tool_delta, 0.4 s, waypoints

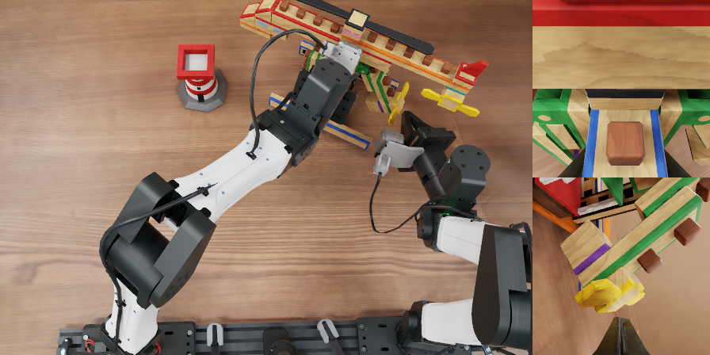R 273 762 371, -21 24 95, 22 -93 29, 0. L 134 717 432, 39 49 78, 89 0 -45, 31. Camera 885, 1 95 31, 100 -1 0

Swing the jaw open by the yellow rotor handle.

R504510504497501499500 L500500500500500499469
